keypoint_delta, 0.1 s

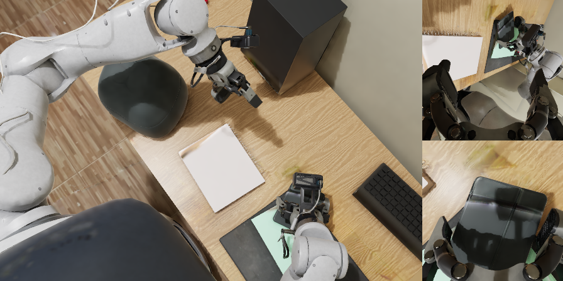R 245 938 91, 9 82 57, 99 -3 -11, 120. L 75 742 304, 55 71 -44, 56 -71 -44, 100. Camera 974, 0 96 27, 100 0 0

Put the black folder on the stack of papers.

R499499503508503506514502485 L500500500502497498497503502
